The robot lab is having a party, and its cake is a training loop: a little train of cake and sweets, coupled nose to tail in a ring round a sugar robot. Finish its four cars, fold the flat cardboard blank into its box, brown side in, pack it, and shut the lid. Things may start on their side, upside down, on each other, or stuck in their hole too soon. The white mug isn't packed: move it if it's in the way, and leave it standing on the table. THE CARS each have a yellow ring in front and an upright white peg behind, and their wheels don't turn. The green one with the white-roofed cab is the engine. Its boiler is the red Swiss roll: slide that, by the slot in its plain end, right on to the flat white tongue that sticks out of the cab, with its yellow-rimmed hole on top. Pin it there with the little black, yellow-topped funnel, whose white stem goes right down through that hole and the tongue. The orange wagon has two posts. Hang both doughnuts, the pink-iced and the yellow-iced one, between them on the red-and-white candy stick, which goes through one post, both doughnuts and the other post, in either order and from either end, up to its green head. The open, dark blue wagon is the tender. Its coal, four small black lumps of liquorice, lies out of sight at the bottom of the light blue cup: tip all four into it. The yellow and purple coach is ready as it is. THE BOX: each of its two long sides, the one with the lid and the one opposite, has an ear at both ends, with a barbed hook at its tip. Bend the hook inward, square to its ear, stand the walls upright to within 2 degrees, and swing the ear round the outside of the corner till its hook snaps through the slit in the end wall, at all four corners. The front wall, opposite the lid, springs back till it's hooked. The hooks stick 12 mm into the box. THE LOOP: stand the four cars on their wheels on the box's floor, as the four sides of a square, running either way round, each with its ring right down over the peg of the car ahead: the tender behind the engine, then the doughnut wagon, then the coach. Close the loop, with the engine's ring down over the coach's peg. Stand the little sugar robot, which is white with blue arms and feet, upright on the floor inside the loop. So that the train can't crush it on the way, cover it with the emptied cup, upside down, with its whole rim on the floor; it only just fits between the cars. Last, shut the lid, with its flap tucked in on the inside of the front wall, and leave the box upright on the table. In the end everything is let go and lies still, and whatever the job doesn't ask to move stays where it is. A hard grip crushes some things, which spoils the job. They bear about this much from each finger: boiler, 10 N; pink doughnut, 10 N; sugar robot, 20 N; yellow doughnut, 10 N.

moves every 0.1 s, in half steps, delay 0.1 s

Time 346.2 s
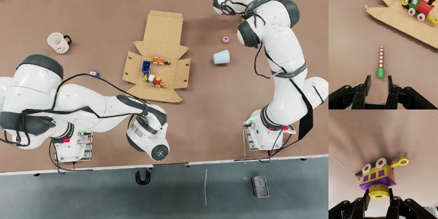C572 R633769489569571491513499599040e596667387 L476776312481586548592499538037e412627298

L498532514
L499526511e518512491
L500524510e515512491
L499522508
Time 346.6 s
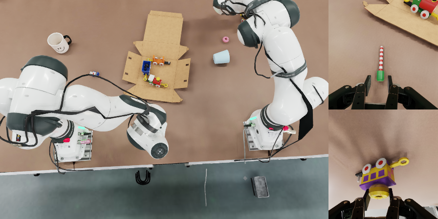C572 R633769489569571491513499599040e596667387 L475780314480586548592499539037e415629298

L496522505
L496524505
L496520505
L498516504
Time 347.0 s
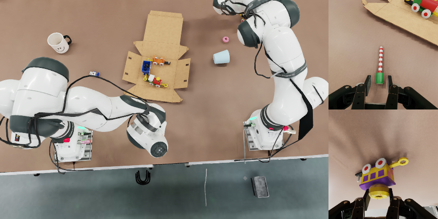C572 R633769489569571491513499599040e596667387 L474782315480586548592499539037e416629298

L501512502
L503510500
L503508500
R498502497 L503508500
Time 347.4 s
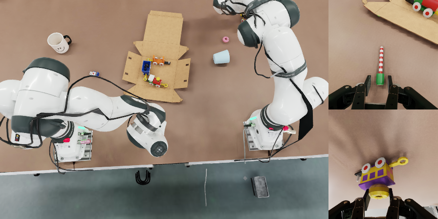C572 R633769489570571491513500599040e597668387 L474783316480586547592500539037e416630298

R498502497 L503506500
R496502498 L506504501
R496502498 L506500501
R496502498 L507500502
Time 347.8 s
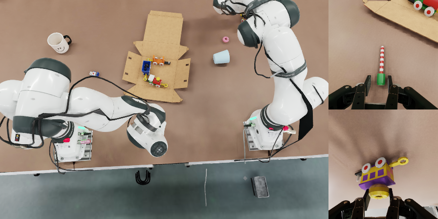C572 R633769489570571491513500599040e597668387 L474784316480586547592500539037e417630298

L506498501
hold
hold
hold
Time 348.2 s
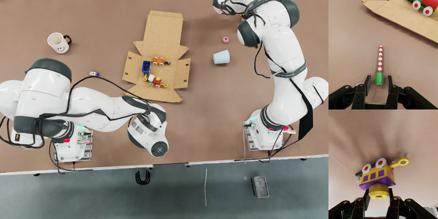C572 R633769489569571491513500599040e597668387 L474784316480586547592500539037e417631298

hold
hold
R500488500 L497500502501500502463
R500480500 L497500502501500502463
R502478499 L497500502501500502464
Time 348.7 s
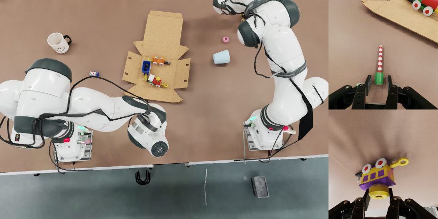C572 R633769489569572491513500599040e597668387 L474784316480586547592500539027e417631298

R500474497 L500498503500500500482
R502470496 L500498503500500500484
R501466494 L500498503500500500484
R502464493 L500498503500500500484e497500487
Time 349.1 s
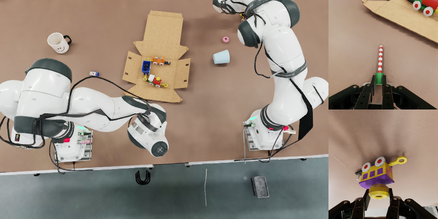C572 R633767489569572491513500599040e597667387 L474784316480586548592500539016e417631297

R504464495 Le498500484
R505464494
R505470494 L499502488
R505476494 L497504487
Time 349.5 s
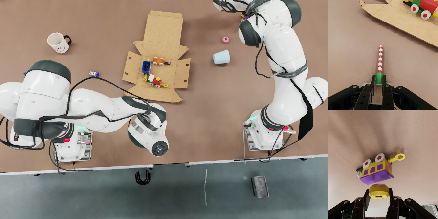C572 R632764490569572490513500599040e597666387 L475783318480585549592499538016e417631296

R505482494 L497504490
R507484492 L496502495
R507486492 L497502500
R504486492 L497502500
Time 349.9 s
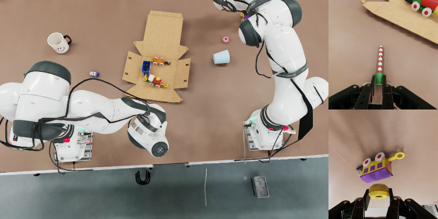C572 R632763490569572490513500599040e597665387 L475783316480585548592500539016e417631295

R504490492
R503494490 L496502498
R501496492 L496502498
R501498494
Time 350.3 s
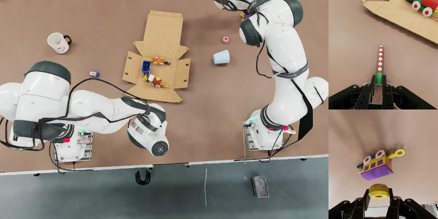C572 R633762489568572490514500599040e597664386 L475784316480586548592500539016e417631296

hold
hold
R502500506
R503500508
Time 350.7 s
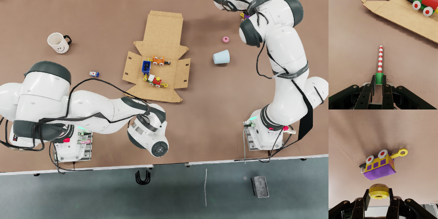C572 R633761488569572490514501599040e597663385 L474784316480586548592500539016e417631295

R503500508
R502500506
R502502506
R501502504
hold
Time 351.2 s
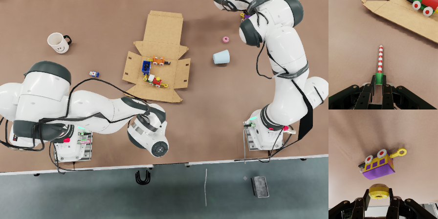C572 R633761488569572490513501599040e597663385 L474784316480586548592500539016e417631295

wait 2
R484484492501500504500 L498476501
R468466485502500509500 L498452501
R452460474503502513500 L498422501
R440462465502502519500 L497396502
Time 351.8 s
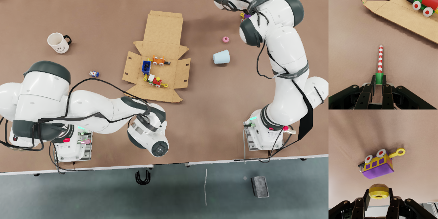C572 R632759489568572492512500599040e597662385 L475783316480586547592500539016e416630296

R437470458502502522500 L497384502
R429484451501504524500 L491378505495508506490
R422494449504504528500 L486380505489512511490
R422502449502506529500 L483392508487512513490
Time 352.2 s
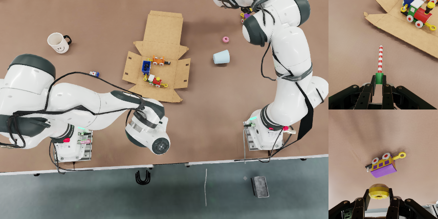C572 R624754485564577494511499599040e597655380 L475769316479586546592502539016e407624297

R416504444502506532500 L484412515481516515490
R409504441503508533500 L482430522475520520490
R422504449502508529500 L483452523478518517490
R418502447502506529500 L482462526475520517490
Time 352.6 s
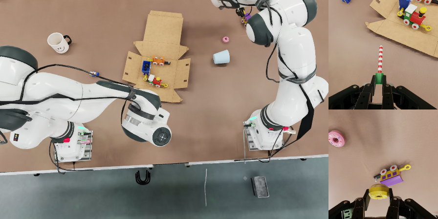C572 R615754481556583495510499599040e597649376 L474758317476588540594511531016e399620300

R413502446502506532500 L484466525472524516490
R425502452501506527500 L485470519478520514490
R420500448500508530500 L487468523476522511490
R414498448502508532500 L486466521473524511490
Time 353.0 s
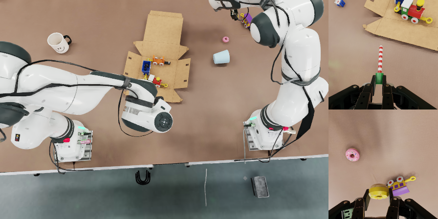C572 R604755475547588496510499599040e598644372 L472755320473591531596522519016e396619302

R424498455502508529500 L486470518476522508490
R419498451502508529500 L487470523473522508490
R412498449502508532500 L486470524471526508490
R424498455501506527500 L488474520475522507490
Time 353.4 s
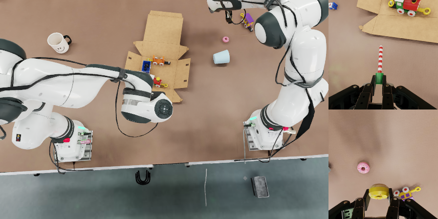C572 R595755470537593497510499599040e599639368 L471753322472593522596528505016e394618304

R419496451502506529500 L487474523474524502490
R414494451500508530500e525468473 L487474523471526502490
R426494456501508527500e523472477 L489474519476522501490
R420492453500508530500 L490476523473524498490
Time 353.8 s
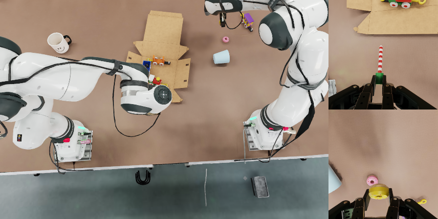C572 R582756463526597499510498599040e601635364 L470752325472595510595530487016e392618306

R416492454500508533500 L490476526471528495490
R429492461499508528500 L490478520476524496490
R425492459499506528500 L491478527475526491490
R420492456500506530500 L492480526473528488490
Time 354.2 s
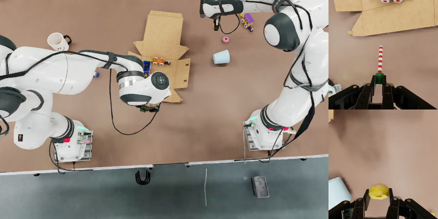C572 R572757457515599500511498599040e603632361 L469751328473596500592526472016e390617308

R431492463499506528500 L494480522479524489490
R425492459499506528500 L495482529479524486490
R421490457499506531500 L495482532477528483490
R430490466499504528500 L495482526479524483490
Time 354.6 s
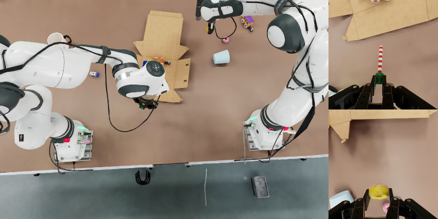C572 R562758452504600501512498599040e603630358 L468750331478597492589517457016e388617309

R427490461499502528500 L494482535480526480490
R421488460500502530500 L495482536478528479490
R433488466501502527500 L496482531482524481490
R428488462499502528500 L495484536484526479490
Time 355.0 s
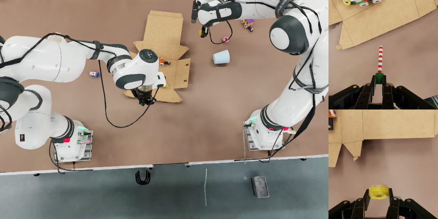C572 R551758446493600503513498599040e604629356 L468750336484597483583504445016e386617311

R424488460500502530500 L496484541485528474490
R434486467501502527500 L497484535487524477490
R430486466499502528500 L493484543488526474490
R423486463500502530500 L494484548488528471490
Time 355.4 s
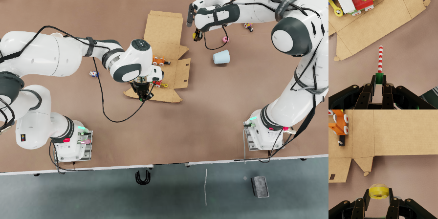C572 R541759441482598504513498599040e604628354 L467750342492597477575491435016e385616313

R435486472500502526500 L495484539490524475490
R430488468501502527500 L494484548494526472490
R425488465499502528500 L493486553494528469490
R435486472500502526500 L497484545496524472490
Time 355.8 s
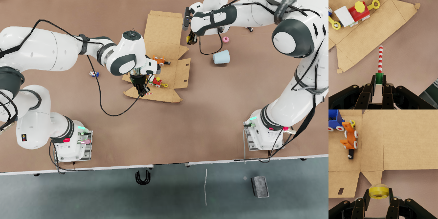C572 R531759435471596505513499599040e603628353 L467750349501596472564478427016e384616314

R431488470500502526500 L492486555498524471490
R425490469501504527500 L494488561500526467490
R435490475500504526500 L495488552501522472490
R428494472501502527500e502508519 L492490562502524470490
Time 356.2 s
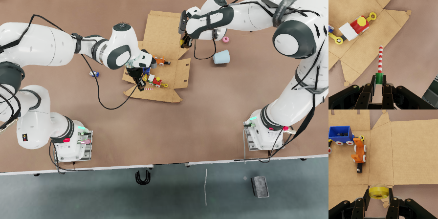C572 R521759429461592506513499599040e602628353 L466750357512595470551469420016e383616316

R421498473501502527500 L492492572505526468490
R431500483500504526500 L495492562506522472490
R424506480500504526500 L492498575509524473490
R416508479499504528500 L491504583512526470490
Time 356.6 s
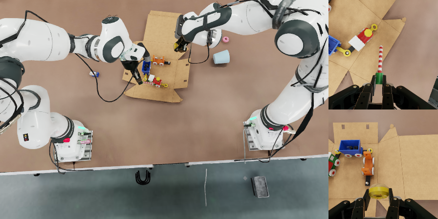C572 R512758423451587507512498599040e602628354 L464750366523593470536463414016e382617317

R423506486498504524500 L496504574512522476490
R417508488498504524500 L494508583514522476490
R414508493498504527500 L495508592516522475490
R418508498498504527500 L500506588516522478490
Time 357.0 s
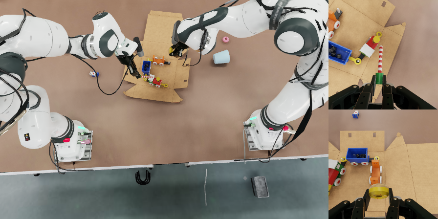C572 R504760417444582508512498599040e601631357 L462751375533590472522464409016e383617319

R420512501497504525500 L496508596518522478490
R422516504496506524500 L497510601521522478490
R426514506497506522500 L498510598520520480490
R439508512496506518500 L496514602522520480490
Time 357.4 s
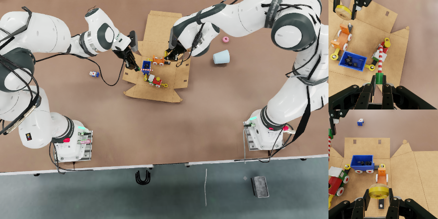C572 R497762413438578509511498599040e600635362 L459752387542588477509471405016e386618322

R451500518497506515500 L495516605524520482490
R462492522494508512500 L495518605524520482490
R466486521496508511500 L497524606525520483490e543532555
R469484519496508511500 L498532605525520483490e543536563
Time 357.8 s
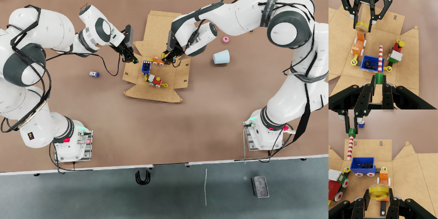C572 R494765413436576508511498599040e599638366 L457754400549586484499482402016e391621326

R469486516496508511500 L501536603523520484490
R475490517497506510500 L506530579519516488490
R483498513498504507500 L511538563514512492490
R492502509 L518542547509510493490
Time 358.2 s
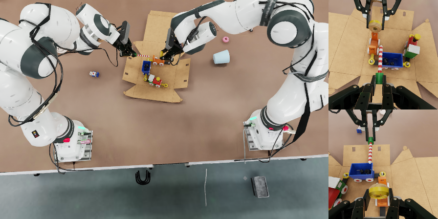C572 R492763414433574509513499599040e599638367 L454759412554584490491494401016e395624332

R497504502 L521542540507510492490
R498500497 L517542538505508494490
R499496496 L516528531504508495490
R501494494 L517524525502506496490
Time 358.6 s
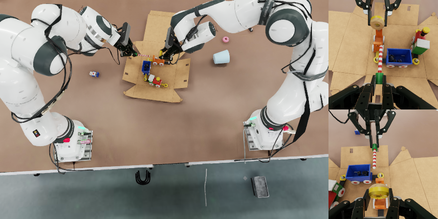C572 R490764416432573509515501599040e599640369 L454765416555583492489498401016e400628337

R502496496 L519518518501506494490
R503496498 L519516515501506494490
R504496499 L518518514501506494490
R504496499 L518520514501504494490
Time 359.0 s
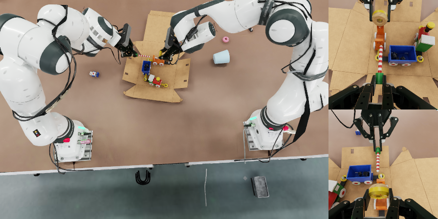C572 R490763415432573509514501599040e599640369 L454769418555584493488500401016e402630339

R504496499 L517520515501504494490
R504496499 L517520515501504494490
R504496499 L517514515501504494490
R504496499 L517508515501504494490
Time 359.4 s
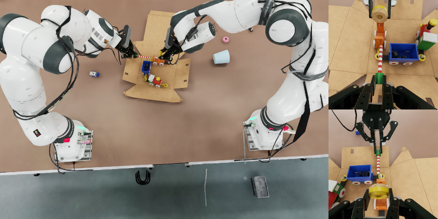C572 R490763415432573509514501599040e599640369 L454771418555583493488500401016e403632340

R504496499 L518502514499504496490
R504498499 L518500514499504496490
R505500496 L518498514499504496490
R505502496 L517500512499504496490
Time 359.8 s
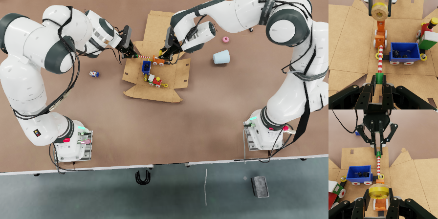C572 R490763415432573509514500599040e599640369 L454772419555583493487500401016e404632341

R505502496 L515502509
R503502498 L509502505
L504502502
hold
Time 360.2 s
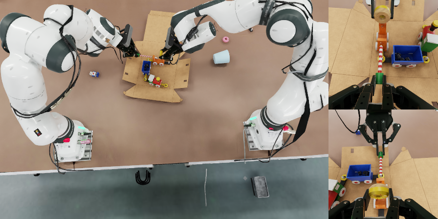C572 R491763415432573510514500599040e599640368 L456772420556582492486500401016e404633342

hold
L499498496
L498498497
L498498497
L498498497
L498498497
L498498497
L498498497
R493502501 L502500496
R486504501 L505502496
R480506503 L509504495
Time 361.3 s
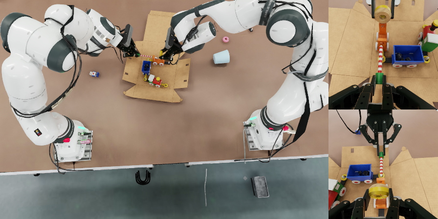C572 R491763415432573509514500599040e599640368 L456772420556582492486500401016e404634343

R474508505500500503500 L512504496
R471510508 L510504497
R469514512501500504500 L507504499
R467518513 L508504501
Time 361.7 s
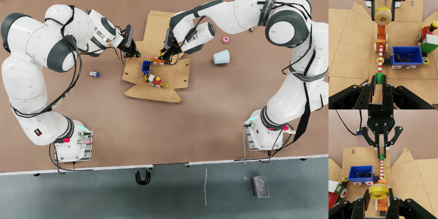C572 R489763414432573509514500599040e598640368 L457772419557582491485500401016e404634343

R465522514501500504500 L510504503
R470524513 L510504503
R475524514 L512504503
R481524515 L514504505
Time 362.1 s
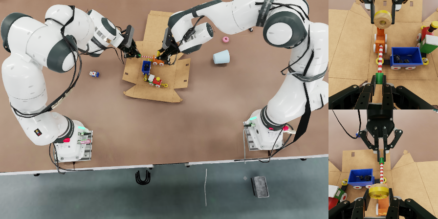C572 R487762414431572510515501599040e597640368 L458772419557582491485500401016e405634343

R484522515 L515502503
R485520514 L516502505
R484520512 L515504506
R486520511 L512504506
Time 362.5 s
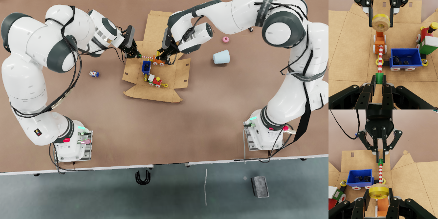C572 R486763415431572510515501599040e596642368 L459772418557582491484500401016e405634343

R491516507 L511504507
R494510505 L511504507
L511504507
R503496500 L511504507
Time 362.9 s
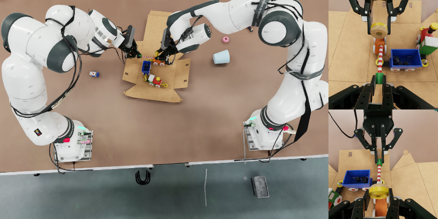C572 R484766416430571509514501599040e595644371 L459772418557582490484500401016e405634343

R503492498 L508506507
R505492496 L506506505
R504494495 L502506503
R505494496 L500504503
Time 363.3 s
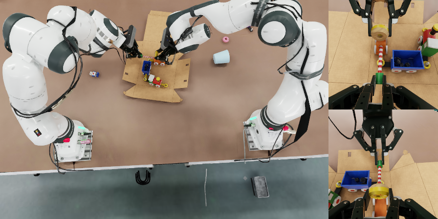C572 R484766416431571510514500599040e595645371 L460773419556582492485500401016e406634343

R505494496 L497500502
R504494499 L497498502
R504494499 L496498501
R504494499 L496498501
R506496498 L496498501
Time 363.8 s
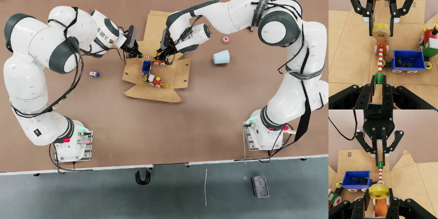C572 R484766416431571510514500599040e595645371 L461773419556582492486500401016e406635343

R505498496
R505500496
R505502496
R505502496
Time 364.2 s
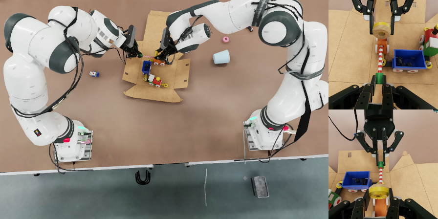C572 R484765416431571510514500599040e595644371 L460773420556582492486500401016e406635343

R503500498
hold
hold
hold
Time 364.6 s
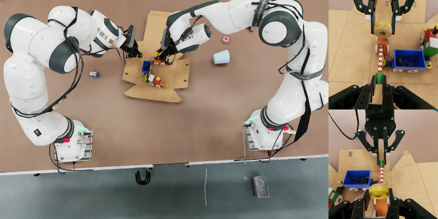C572 R484766416431572510514500599040e595644370 L460773420556582492486500401016e406635343

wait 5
L499498496
L498498494
L496498495
L496498495
L496498495
L498498494
L498498494
L498498494
L496498495
L498498497
L498496497
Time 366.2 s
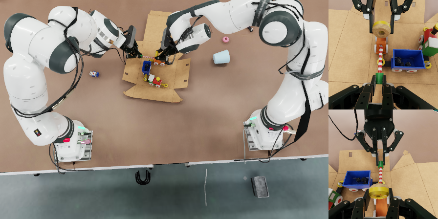C572 R484765416431571510514500599040e596644370 L460773419556582492486500401016e406635343

L499496498
L499496498
hold
hold
hold
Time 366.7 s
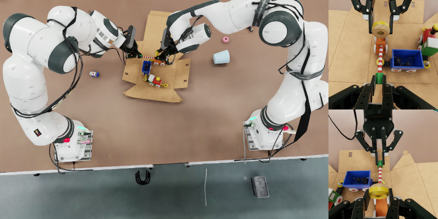C572 R484765416431571510514500599040e596644370 L460773419556582492486500401016e406634342

hold
hold
L501502502500498500490
L501502502500494500490
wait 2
L504500502
L505500504
